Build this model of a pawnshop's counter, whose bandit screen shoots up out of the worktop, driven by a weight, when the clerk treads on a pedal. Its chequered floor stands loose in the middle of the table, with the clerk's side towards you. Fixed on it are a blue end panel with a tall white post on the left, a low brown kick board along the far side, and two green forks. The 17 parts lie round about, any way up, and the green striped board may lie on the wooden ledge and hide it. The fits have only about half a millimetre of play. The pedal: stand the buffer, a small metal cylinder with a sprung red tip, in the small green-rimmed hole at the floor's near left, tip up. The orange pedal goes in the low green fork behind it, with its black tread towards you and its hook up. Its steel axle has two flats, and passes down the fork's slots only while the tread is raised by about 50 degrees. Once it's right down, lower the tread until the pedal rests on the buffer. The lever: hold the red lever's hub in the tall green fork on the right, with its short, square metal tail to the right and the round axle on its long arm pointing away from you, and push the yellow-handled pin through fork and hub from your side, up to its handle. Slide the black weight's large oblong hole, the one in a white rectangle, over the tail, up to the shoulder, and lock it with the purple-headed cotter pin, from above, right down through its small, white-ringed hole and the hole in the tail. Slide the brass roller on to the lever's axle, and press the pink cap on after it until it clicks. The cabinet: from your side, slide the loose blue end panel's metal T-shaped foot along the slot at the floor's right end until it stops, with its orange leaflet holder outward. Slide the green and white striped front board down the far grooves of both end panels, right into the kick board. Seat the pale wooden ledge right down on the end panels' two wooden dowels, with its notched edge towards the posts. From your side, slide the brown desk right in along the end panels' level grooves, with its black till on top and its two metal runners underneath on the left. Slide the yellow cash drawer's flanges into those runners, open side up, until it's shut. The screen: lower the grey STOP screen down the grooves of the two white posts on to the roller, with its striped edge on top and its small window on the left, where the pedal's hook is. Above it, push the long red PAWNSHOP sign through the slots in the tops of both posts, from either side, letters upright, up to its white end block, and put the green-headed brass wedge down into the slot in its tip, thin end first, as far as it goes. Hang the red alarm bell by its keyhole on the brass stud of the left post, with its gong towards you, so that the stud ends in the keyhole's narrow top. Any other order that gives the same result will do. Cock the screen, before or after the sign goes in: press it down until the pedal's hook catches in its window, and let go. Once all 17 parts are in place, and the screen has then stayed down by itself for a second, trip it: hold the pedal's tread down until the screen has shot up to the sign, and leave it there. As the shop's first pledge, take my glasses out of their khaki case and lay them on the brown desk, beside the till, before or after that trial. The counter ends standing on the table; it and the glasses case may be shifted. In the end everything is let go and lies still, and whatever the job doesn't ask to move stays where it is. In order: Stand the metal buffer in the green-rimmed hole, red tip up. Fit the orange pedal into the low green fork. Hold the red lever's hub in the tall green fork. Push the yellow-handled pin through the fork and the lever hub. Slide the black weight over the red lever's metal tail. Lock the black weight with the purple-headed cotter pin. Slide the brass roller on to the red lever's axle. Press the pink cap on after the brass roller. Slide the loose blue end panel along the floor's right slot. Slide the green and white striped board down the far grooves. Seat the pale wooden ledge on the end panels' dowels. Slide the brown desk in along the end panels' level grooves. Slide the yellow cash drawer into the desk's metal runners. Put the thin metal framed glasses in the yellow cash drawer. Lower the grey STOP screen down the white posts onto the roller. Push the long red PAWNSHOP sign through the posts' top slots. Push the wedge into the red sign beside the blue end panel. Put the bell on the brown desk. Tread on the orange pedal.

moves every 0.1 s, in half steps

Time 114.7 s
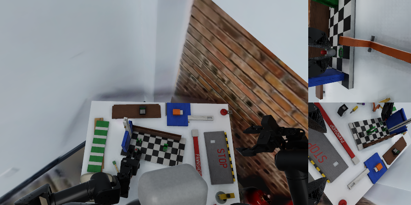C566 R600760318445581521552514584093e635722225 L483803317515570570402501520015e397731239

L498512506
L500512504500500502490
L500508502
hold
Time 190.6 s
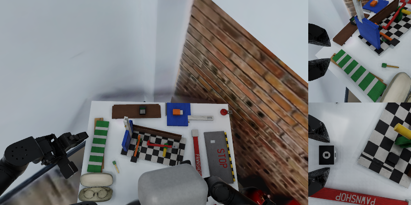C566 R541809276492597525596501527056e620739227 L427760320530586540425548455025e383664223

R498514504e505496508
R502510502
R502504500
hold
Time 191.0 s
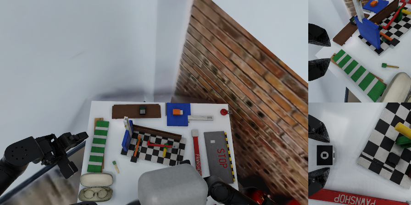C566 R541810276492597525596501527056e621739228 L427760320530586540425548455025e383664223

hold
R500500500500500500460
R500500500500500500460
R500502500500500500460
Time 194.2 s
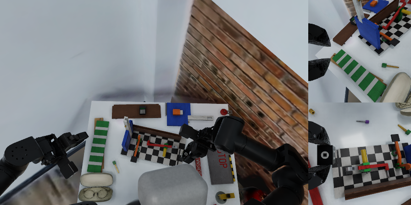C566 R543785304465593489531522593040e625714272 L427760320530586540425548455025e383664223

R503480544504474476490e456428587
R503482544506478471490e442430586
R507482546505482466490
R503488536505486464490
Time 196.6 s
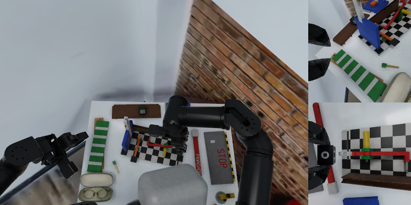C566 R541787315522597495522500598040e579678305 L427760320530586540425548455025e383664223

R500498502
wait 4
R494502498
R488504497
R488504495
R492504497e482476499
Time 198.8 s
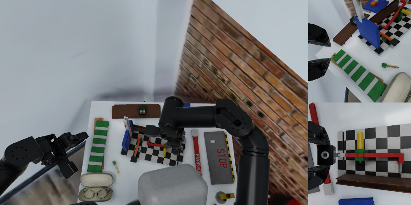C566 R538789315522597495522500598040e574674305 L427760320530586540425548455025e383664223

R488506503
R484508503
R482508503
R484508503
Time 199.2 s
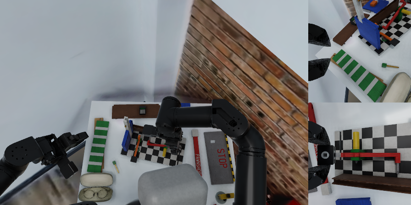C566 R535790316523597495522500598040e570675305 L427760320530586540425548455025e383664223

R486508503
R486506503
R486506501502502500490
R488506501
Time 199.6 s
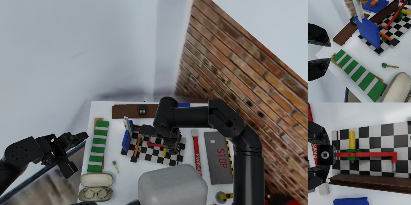C566 R534791316523597495522499597040e568676305 L427760320530586540425548455025e383664223

R488506501
R492502501
R496502500
hold
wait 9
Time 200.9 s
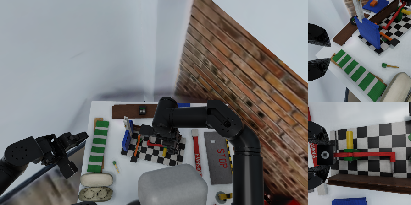C566 R532792316523597496523499597040e569677305 L427760320530586540425548455025e383664223

R500504500501498514490
R502510500502498526490
R502514498504498534490
R502514498507498538490
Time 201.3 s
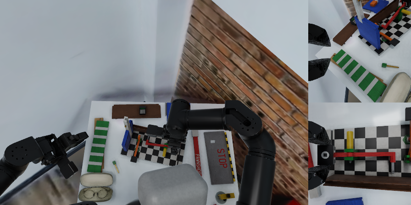C566 R533794317505600498521501598040e584678304 L427760320530586540425548455025e383664223

R502516498509500539490e628532469
R500516498509500539490e623538457
R498516496507500540490
R498516496507500540490
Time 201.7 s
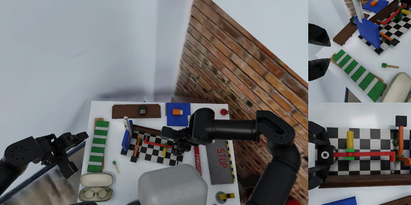C566 R533797317477597504521501598040e608684295 L427760320530586540425548455025e383664223

R498518496509502537490
R498518494509502535490
R500510494504500522490
R500510494501500520490
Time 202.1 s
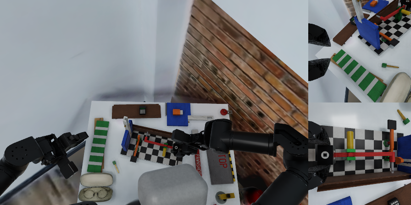C566 R532800317457590509521501598040e621690285 L427760320530586540425548455025e383664223

R498510496504500524490
R500514496504502524490
R498514496504500524490
R498514496506500526490e529538456
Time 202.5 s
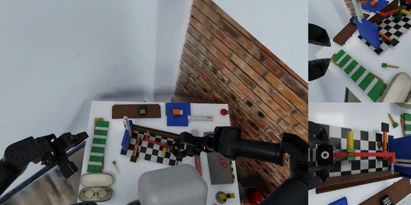C566 R531802317441580512520500598040e627694278 L427760320530586540425548455025e383664223

R500510496503502518490e520530468
R502506494498502506490
hold
hold
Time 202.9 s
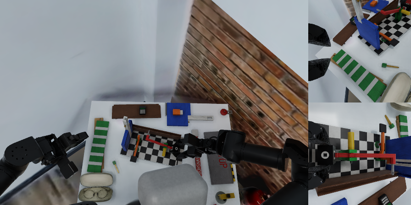C566 R531803317438577512521501598040e629697275 L427760320530586540425548455025e383664223

hold
R498500500
R496498500
R494496500498502498490
R494496500
R494496500
R496498500
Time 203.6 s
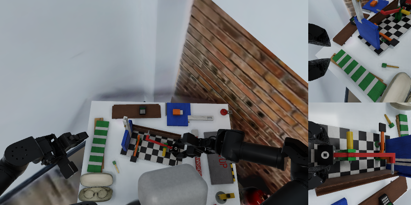C566 R531803317438578512522502598040e629697275 L427760320530586540425548455025e383664223

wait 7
R498498500500502500514
R498498500500502500513
R498498500500500500512
R506506498500500498505
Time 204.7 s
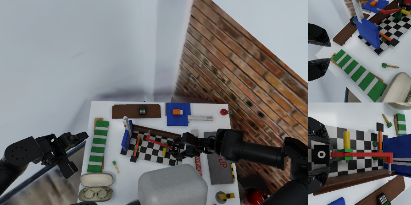C566 R530801317438577513522501597051e629697276 L427760320530586540425548455025e383664223

R508508497
R508508497
R508508497
R508508497
R510508497
R508508497
R506506498
R506506498
R506506498
R506506498
R506506498
R504504498
hold
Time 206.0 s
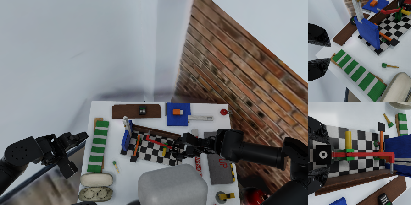C566 R530802317439578513522501597052e629697275 L427760320530586540425548455025e383664223

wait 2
R508490497 L519514489494496496500
R516480495 L536526475485492493500
R524470498 L555538462479492491500
R532464500504500502500 L557540462477492492500
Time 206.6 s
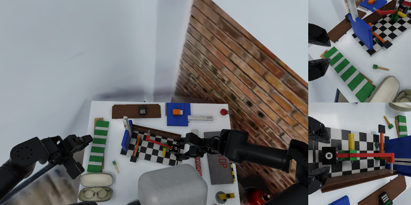C566 R534800316439578512522502597052e631695273 L432764316531588535429546447025e383666225

R532466500 L557538464477494492500
R540464499506500502500 L555538464479494491500
R548460502508498499500 L557538464479492489500
R554460504508500499500 L561540459477492490500
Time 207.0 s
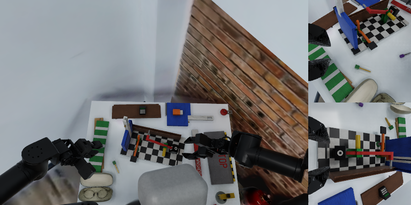C566 R544792316439577516522498598052e638691262 L444772309535591522436540435025e381672230

R530472504 L540526473485496493500
R534474503508500499500 L542524473485496493500
R548468504510498499500 L546532469479492493500
R565462507512500499500 L563540459475492490500
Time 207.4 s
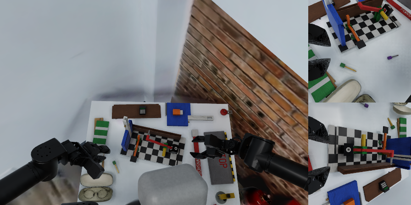C566 R553787316439577519521492597052e642689252 L452778303538592512441534427025e381678234

R538474505508500499500 L540524473485496493500
R536474503508500497500 L540524473485496493500
R546466503510498493500 L548532468481492491500
R563460509514502493500 L563540459477492490500
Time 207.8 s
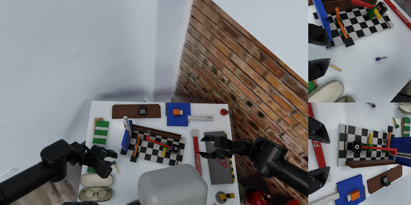C566 R562783316442578522520487597052e645688242 L459782299542591505446529421025e381684238

R535470509510500497500 L540524471485496493500
R536472505508500495500 L540522473485496493500
R549464506511500491500 L546532469481494493500
R563458509513502489500 L559540460475492490500
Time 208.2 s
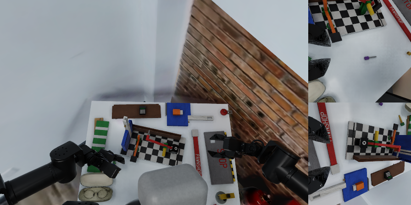C566 R573776317446579528519479596052e646687230 L469789292547588494451520415025e382693242

R535472507508500493500 L538524473483494493500
R537472507507502491500e500486474 L536524475486494495500
R551466506509500485500e497484464 L546532469481492493500
R564462503511502483500 L559538458477492490500
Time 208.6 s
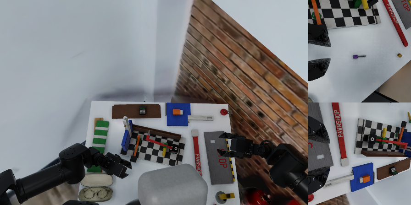C566 R583770317453582533518472594052e645686222 L478794286551585486457512411025e384701246

R536474503507502491500 L536526473485496493500
R534474505505502490500 L533524480488496495500
R538472505505500486500 L533526480488494497500
R541468509507502487500 L536526473488496495500
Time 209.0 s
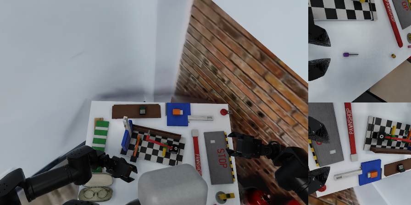C566 R592766318461585536517468593052e645685216 L484799282555582481460505408025e386708248

R533474506507502491500 L531522480490496495500e514538501
R520484505506500494500 L519516487492498497500e510528497
R514486503504500494500 L516512493
R512486503504500494500 L514510495498498498500
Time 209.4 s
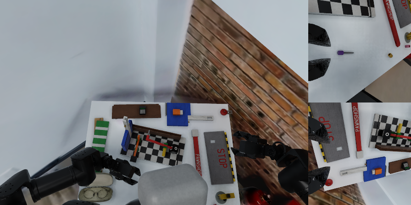C566 R596764318465585538516465592052e644685214 L488802280556580478461502408025e388712248

R514486505504500496500 L514510493
R512488503502500496500 L510510493496498500500
R512488503 L510510493
R510488505504500496500 L510508493
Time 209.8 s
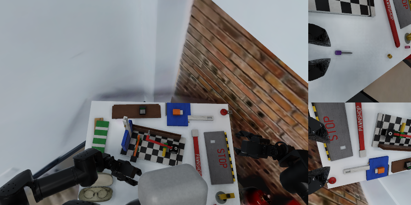C566 R599762318468586539515464592052e644685212 L490804279557579478462501407025e389715248

R510488505 L510508493498500498500
R508490503502500496500 L508508495
R504492504 L506506496
R498494504 L504502496
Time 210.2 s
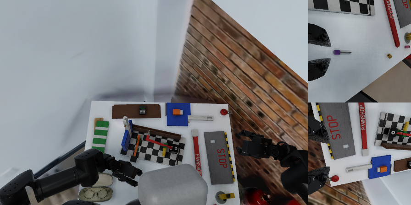C566 R601761318470587540515463592052e644684211 L491805278557579477463500407025e390716248

R496496502
R496496502
R498496502
R498496502
R498496502
R498496502
R498496502
R498496504
R498496502
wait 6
L510510497
L518520497
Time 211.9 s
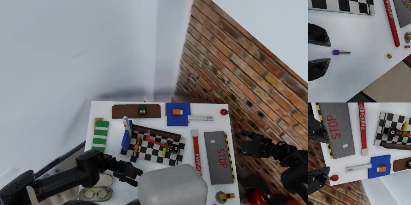C566 R601760318470587540515462592052e644684211 L492805278557579477462501407025e390716249

L514516495
L510516495498500500500
L510516497
L512516495
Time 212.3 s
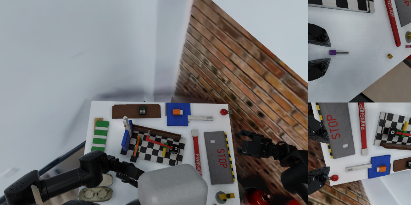C566 R601760318470587540514462592052e644684211 L495809277557578476462500407025e392720249

L508514495
L506512496
L504508498
L504508500
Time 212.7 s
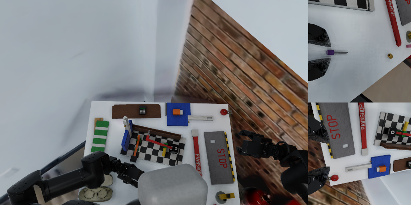C566 R601760318470587540514462592052e644684211 L496811276558578476462500407025e393722250

L504510500
L506510498
L504506498
hold
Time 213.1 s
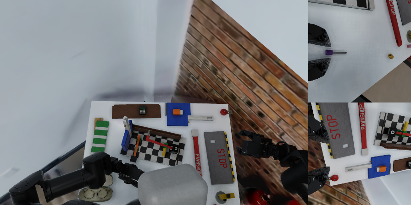C566 R601760318470587540514462592052e644684211 L497812276558578476462500407025e394723250

hold
hold
hold
L500502500500500500474
L500502500500500500474
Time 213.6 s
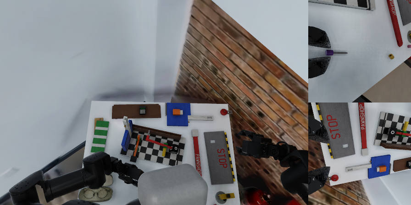C566 R601760318470587540514462592052e644684211 L497813276557578476462500407015e394723250

L500500500500500500482
L500500498500500500488
L500500498500500500488
L500500500500500500488
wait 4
L500488500
L500476500
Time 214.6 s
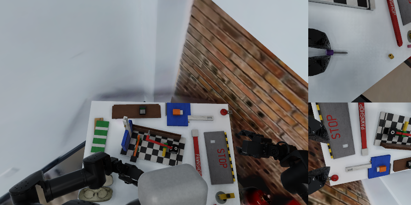C566 R601760318470587540514462592052e644684211 L497812275557578476462499407012e394723250

L502462504502504500490
L505456510506508502490
L513458515512516503490
L517462519516522503490
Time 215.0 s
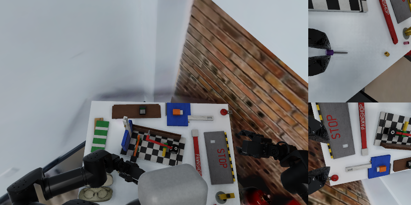C566 R601760318470587540514462592052e644684211 L498805277553581476455503411012e394722252

L528472520520528505490
L530480522523532506490
L534482520522534504490
L532482520522534504490
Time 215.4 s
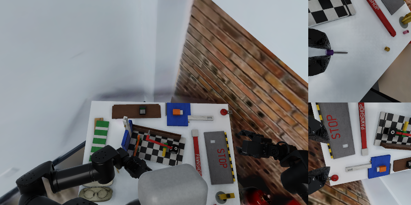C566 R601760318470587540514462592052e644684211 L503801282544587478436514424012e399724259

L528484520521534507490
L528484522521534507490
L530484524522534504490
L530484524522534504490
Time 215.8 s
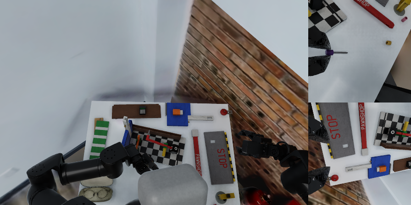C566 R601760318470587540514462592052e644684211 L508798286535592482419521445012e405726267

L528486522523532506490e535512534
L528486524523532506490e537510533
L530484522521534507490
L528484526521534507490
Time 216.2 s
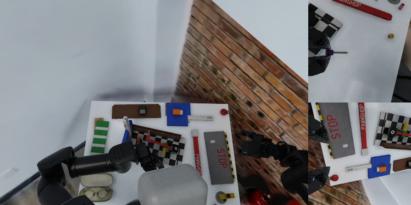C566 R601760318470587540514462592052e644684211 L514795290527596489408523469012e412728274

L528484524523532506490
L526486524523532506490
L528486522523534506490
L526486524523534506490
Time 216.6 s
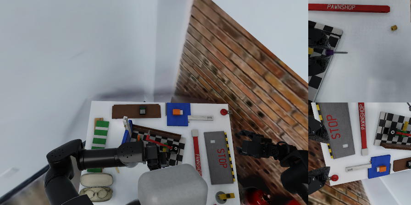C566 R601760318470587540514462592052e644684211 L519793295522598499402521495012e419726282

L526484522521532507490
L526484524521532507490
L528484526523534506490
L526486526523534508490
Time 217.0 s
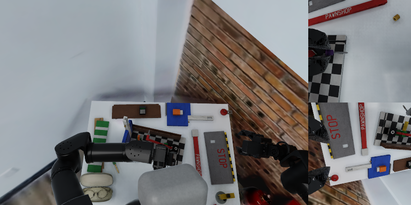C566 R601760318470587540514462592052e644684211 L524790300518598510403516521012e426723289

L526486524523532508490
L526484524523532506490
L526484524523534506490
L528484524523534506490
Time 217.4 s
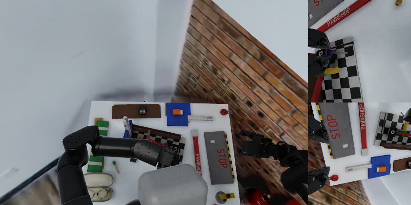C566 R601760318470587540514462592052e644684211 L529787304517596521411506545012e434718294

L528486524523532506490
L528486524523532506490
L526484524521532509490
L526484524521534509490
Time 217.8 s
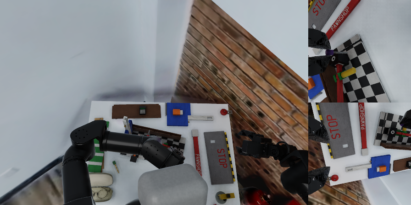C566 R601760318470587540514462592052e644684211 L535785309518593532424493564012e440713299

L528484526523534506490
L526484524523532506490
L515490513512518505490
L513492511512518503490
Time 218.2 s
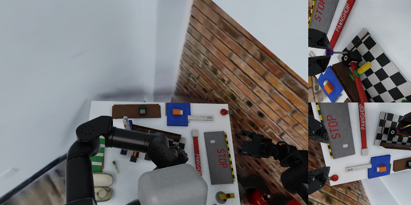C566 R601760318470587540514462592052e644684211 L539782313522589540437482576012e446708302

L515494513514522505490e514494505
L513492513512518505490
L513496511510514503490
L507502514510514501490
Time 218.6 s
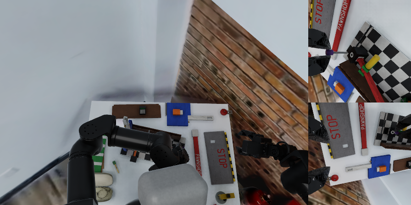C566 R601760318470587540514462592052e644684211 L541781315524586544446474580012e448707302

L505506508506512502490
L498508504502506502490
L494508504
L494512502502502502490
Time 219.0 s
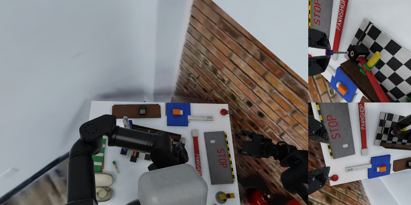C566 R601760318470587540514462592052e644684211 L542783316526585545451471582012e448707303

L494510502
L494506498
hold
hold
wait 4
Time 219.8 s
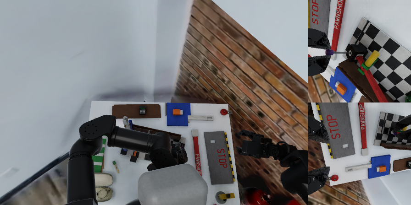C566 R601760318470587540514462592052e644684211 L541784316526585546452470582012e448707302

hold
L498504502
L496508502
L494508500
L496506500
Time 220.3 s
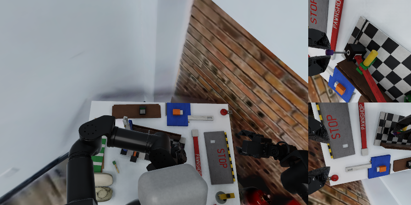C566 R601760318470587540514462592052e644684211 L540785317525585546452470582012e447708302

L498506500
L498508500
L496508500
L496508500
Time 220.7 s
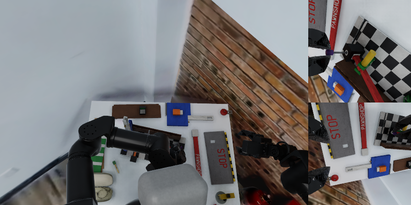C566 R601760318470587540514462592052e644684211 L540786317525585546452470582012e447708302

L498504500
hold
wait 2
L496510500
L492518503
